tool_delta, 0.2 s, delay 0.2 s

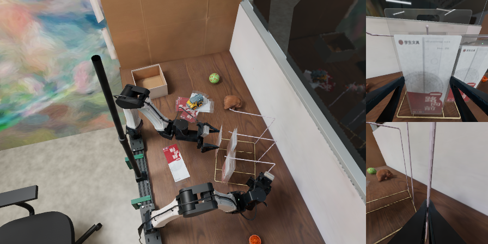R 384 1092 388, 60 16 78, 79 1 -61, 3. L 159 1021 535, 99 2 -13, -13 1 -99, 82. Camera 1240, 0 85 52, 100 0 0

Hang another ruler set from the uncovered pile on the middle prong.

R500500500500500500497 L501500511500500499489
